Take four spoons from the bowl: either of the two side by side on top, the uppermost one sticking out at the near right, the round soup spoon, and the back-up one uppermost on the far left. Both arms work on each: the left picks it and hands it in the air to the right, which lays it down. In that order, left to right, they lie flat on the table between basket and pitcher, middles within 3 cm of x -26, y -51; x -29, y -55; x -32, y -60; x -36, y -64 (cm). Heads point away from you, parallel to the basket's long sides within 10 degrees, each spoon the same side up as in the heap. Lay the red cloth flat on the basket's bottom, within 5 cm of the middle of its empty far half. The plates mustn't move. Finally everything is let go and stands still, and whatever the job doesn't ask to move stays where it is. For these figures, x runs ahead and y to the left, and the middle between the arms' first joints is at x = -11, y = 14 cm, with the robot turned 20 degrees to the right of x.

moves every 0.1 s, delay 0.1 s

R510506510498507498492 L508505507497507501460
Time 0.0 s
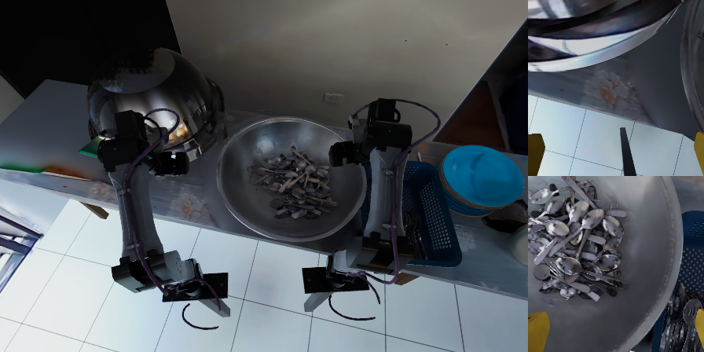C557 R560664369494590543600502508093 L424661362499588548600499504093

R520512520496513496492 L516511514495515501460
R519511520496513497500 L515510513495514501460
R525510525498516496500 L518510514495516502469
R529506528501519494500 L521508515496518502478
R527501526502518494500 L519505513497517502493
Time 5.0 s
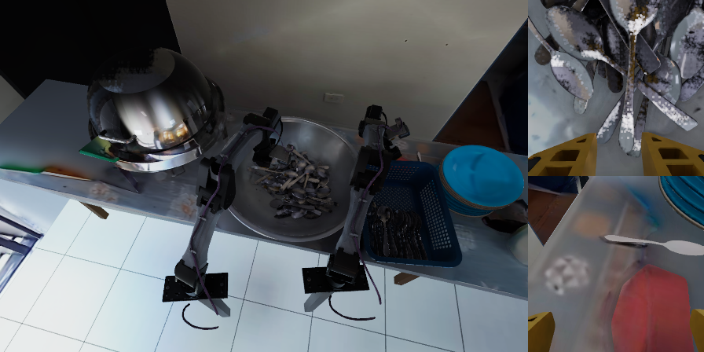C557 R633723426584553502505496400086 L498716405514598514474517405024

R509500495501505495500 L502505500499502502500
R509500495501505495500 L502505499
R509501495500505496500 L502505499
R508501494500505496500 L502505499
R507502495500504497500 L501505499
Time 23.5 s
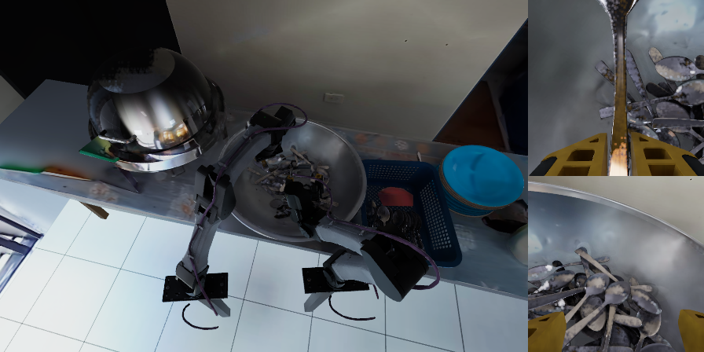C557 R530699378518527594596476488071 L491697398480591536591505540010

R460499489504481495500
R459500487504480494500 L500501499501498500490
R457500485505479494500 L500500499
R459501486504480494500 L500500499501498500490
R458501484504478495500
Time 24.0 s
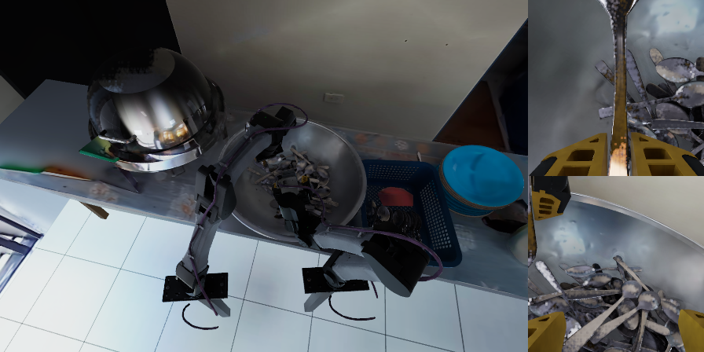C557 R517698373500522598595470507071 L492697398479591536591505542010

R460499484504479495500 L499500499501498499490
R459499483504478496500
R468500488503483496500 L499500499
R476503500502488497500 L499497499501498499490
R481505508501491498500 L500495500
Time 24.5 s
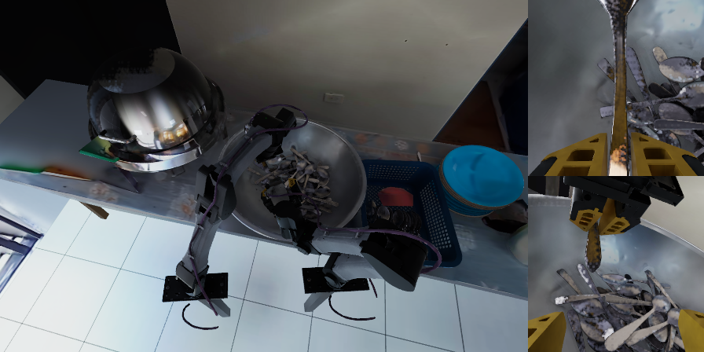C557 R506696368483518597592466522071 L491698398478591535590505544010

R482506512501492498500 L500495500
R484501513501493500500 L500495500
R484496512502494501500 L499496500
R483493512503494502500 L499496500
R482492513503494503500 L500496500
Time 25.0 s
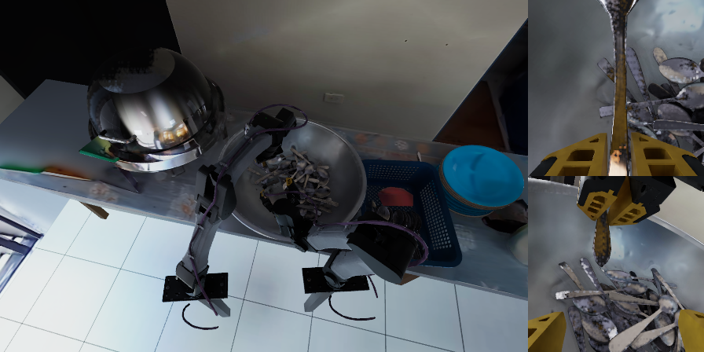C557 R505701371482521596590463525071 L491698398478591535589505545010

R482492513503494502500 L499496500
R483492512503494502500 L500495500501499500490
R483491509503494502500 L500496500
R485492507502494502500 L500496500
R485493505502494502500 L500496500
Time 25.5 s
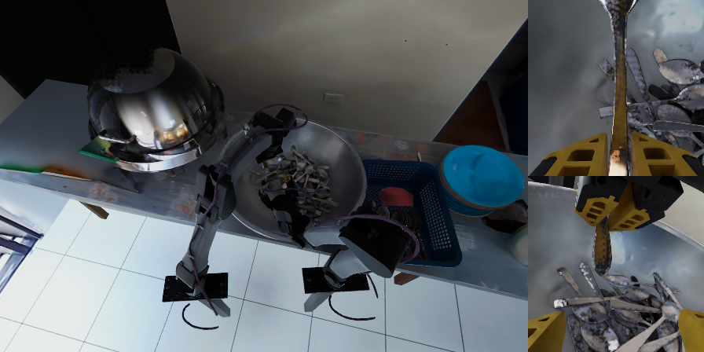C557 R504701374482520596590464525071 L491698398477591535589505546010

R486493505502494502500 L501496500
R486494504502494502500 L501496500
R487494504502495502500 L501496500
R489494503502496501500 L501496500
R493495502502497501500 L500497500
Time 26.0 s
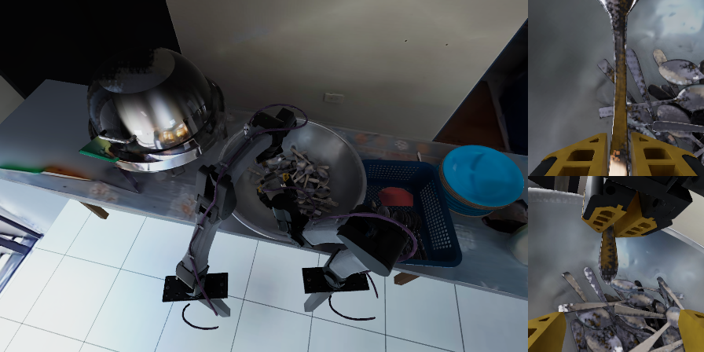C557 R502700375479519596589464527071 L491698398477591535589504546010

R496497501 L500498500
hold
hold
hold
hold
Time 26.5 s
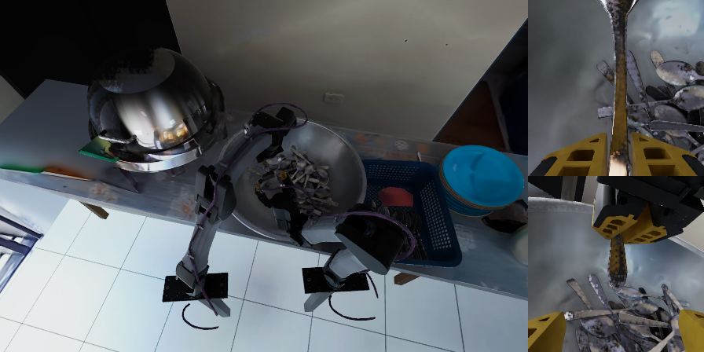C557 R501699376476517596589465529071 L491697398478591536589503546010

R497502510500501499463
R493503518500501499463
R491502523501501499480
R491500519
R493498513
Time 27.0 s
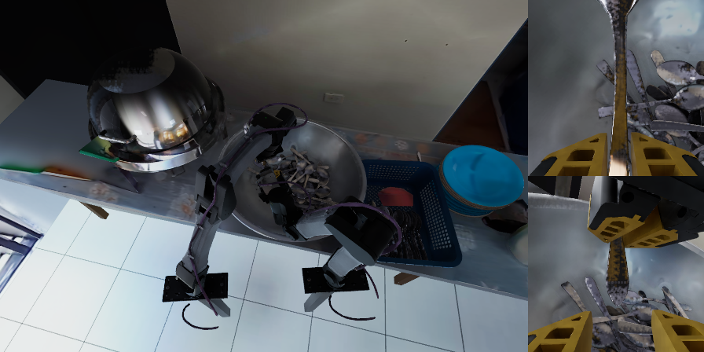C557 R499700381478518596589463527035 L491697398478591536589504546010

R494498510
R496499509
R496500509
R497501508
R497501508
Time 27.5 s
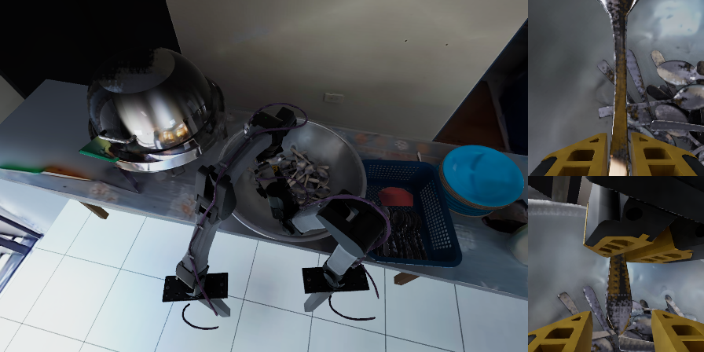C557 R497700386478517596589463527035 L491697398478591536589504546010

R497502508
R497502506
R498501503
hold
hold
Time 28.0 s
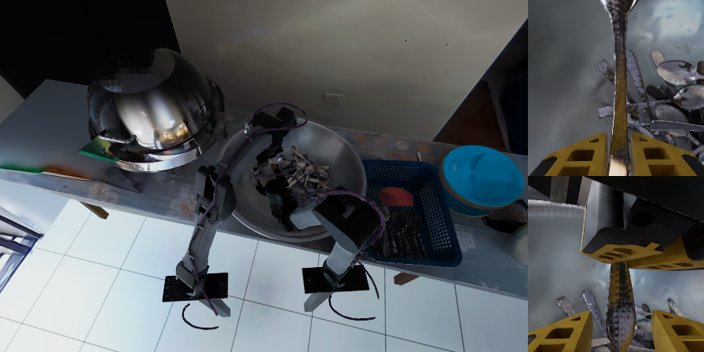C557 R497700388478517596589463527035 L491697398478591536589504546010

hold
R500500501500500500465
R500500501500500500465
R500500501500500500486
R500500501500501500486
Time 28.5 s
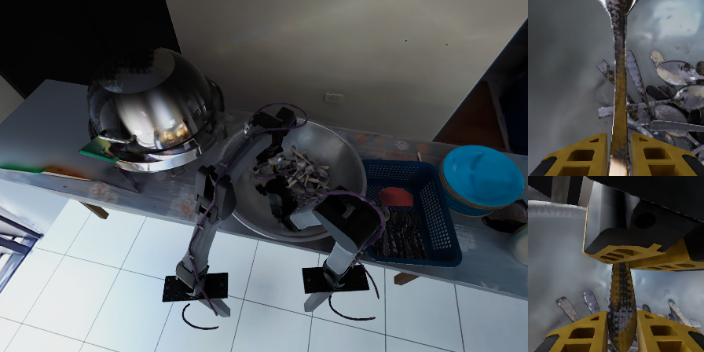C557 R496700389477517596589463528014 L491697398478591536589504546010

R500500500500501500486
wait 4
L500501500499500499524
L500501500500500499524
L500501500500500499519
hold
R502501500
R502501500
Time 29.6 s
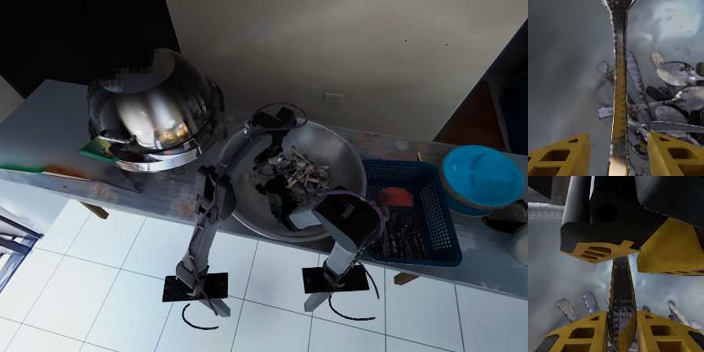C557 R496700389477517596589463527014 L491697398478590536589504546033

L499486498
L498472496500501499500
L498466497
R515501496 L499480496500503500500
R530499493 L498502493496505503500
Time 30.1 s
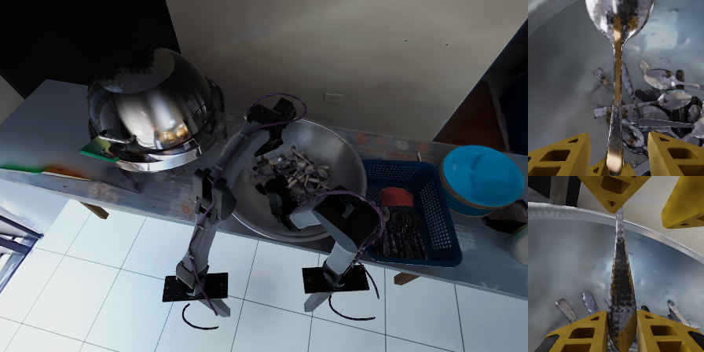C557 R497700389478517596589463527014 L492685399482589542589497546033

R542498488 L499512493494507504500
R533494489 L500507495496506503500
R527496498497497499490 L501500497499506500500
R527504506493497496490 L502497497501506500500
R537509511489498494490 L503496497502507499500
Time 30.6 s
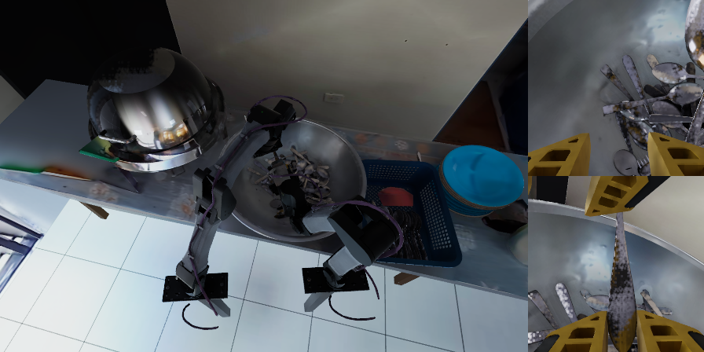C557 R509698387482516597591464522014 L490688397479590539591503542033

R525509506491497495490 L505494500503506498500
R522507503490496496490 L507494501503507497500
R523505503489495497490 L508495502503508497500
R532499506489497497490 L509497500503508497500
R524496505492497498490 L509497501503507497500
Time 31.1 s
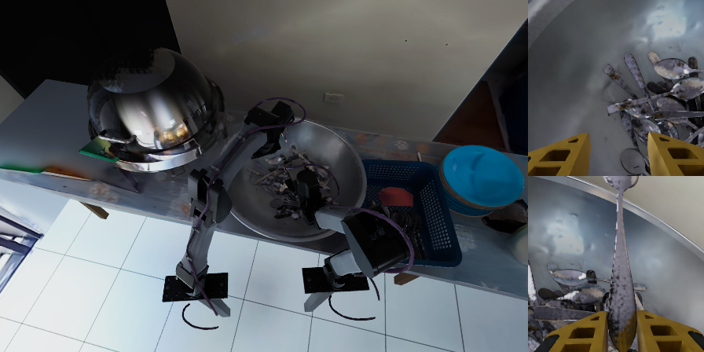C557 R526701392489529595590463522014 L490688396481590540593504537033

R521498500491496498490 L510496501503507496500
R524500497489496498490 L511496501503508496500
R534498498488497498490 L512497499503509496500
R525495498492497499490 L511497500503508497500
R521496494491496500490 L512497500503508496500
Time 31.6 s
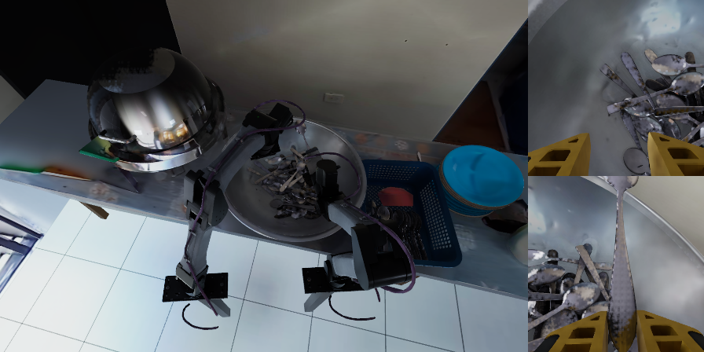C557 R542700394495540592591464521014 L490688395483589542595503531033

R523498490489496500490 L512498500503508496500
R532495489489497500490 L512499499503508496500
R524492491493497500490 L512497500503507496500
R520494486492496501490 L513497501504508496500
R521496483491496501490 L513498501504508496500
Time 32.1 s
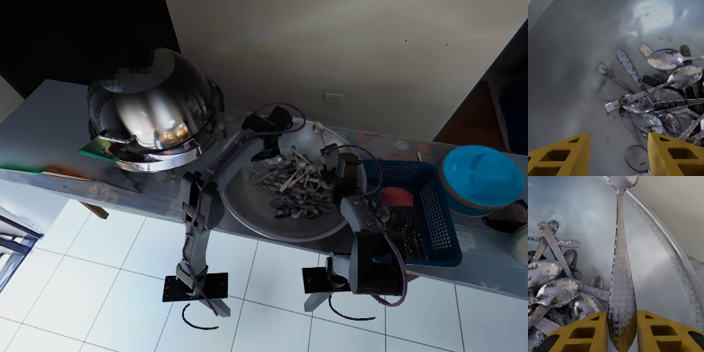C557 R556699392499550587592466520014 L491689394486589544597502525033

R529492481490497502490 L513499499503509496500
R521491485493497501490 L513498500503508496500
R517492482493496502490 L513497501504508496500
R517494478492496502490 L513499500504508496500
R526491474491497503490 L513500499504509496500
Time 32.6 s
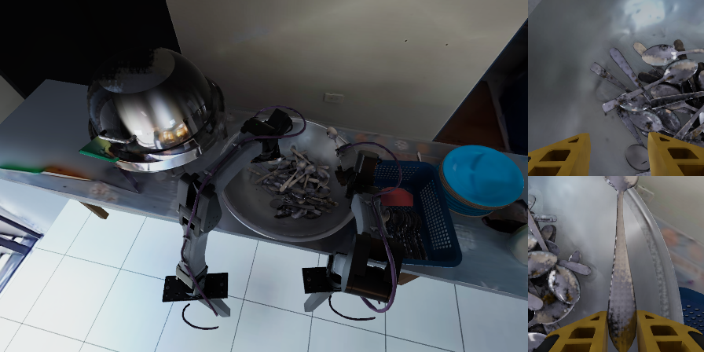C557 R569698387503559581593468520014 L492690393490588546598502519033

R518490480494497502490 L513498500504507496500
R514491478495496503490 L514497501504508495500
R513493475494495504490 L514498501504508495500
R521491471493497504490 L514500500504509495500
R514489478496496503490 L513499501504508496500
